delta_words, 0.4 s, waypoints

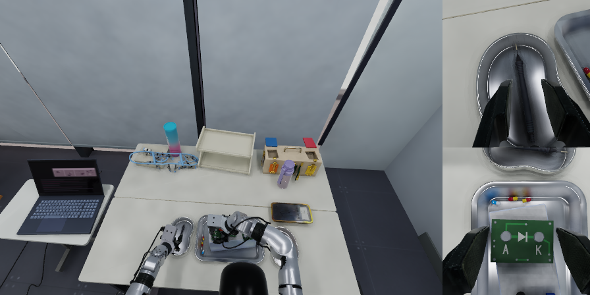R -28 940 379, -56 83 4, 8 1 100, 68. L -195 994 396, 27 60 76, 94 -1 -33, 31. Camera 1052, 0 73 68, 100 0 0

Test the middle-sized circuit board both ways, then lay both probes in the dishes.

R right 37 up 35 near 5 tipaway 1 cw 3 tipleft 2 open 1 L right 0 tipaway 0 close 1
